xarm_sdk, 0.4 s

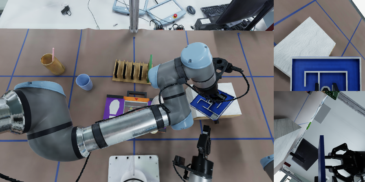R 234 -305 240, 95 -32 1, 18 55 82, 29. L 362 -346 248, -18 -55 -82, -68 -53 50, 29. Camera 191 -3 820, 35 -2 -94, -2 -100 2
right.set_servo_cartesian([234.5, -305.0, 240.4, 89.6, 35.1, 70.8])
right.set_gripper_position(279)
left.set_servo_cartesian([362.3, -346.2, 248.1, 148.3, -16.1, -42.3])
left.set_gripper_position(281)

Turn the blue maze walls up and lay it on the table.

right.set_servo_cartesian([232.7, -304.0, 240.4, 89.7, 34.9, 70.9])
right.set_gripper_position(283)
left.set_servo_cartesian([370.9, -298.5, 232.2, 151.1, -17.0, -45.3])
left.set_gripper_position(0)
